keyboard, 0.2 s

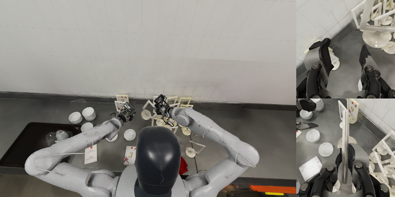R 73 717 528, -67 47 57, 65 0 76, 11. L -96 773 540, 46 32 83, 75 36 -56, 48. Camera 1157, 3 76 65, 100 -3 0

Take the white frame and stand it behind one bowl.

R> a31 f2 w6 i1 q1 j1 x11 L> d11 r11 w3 i2 e2 j1 z4
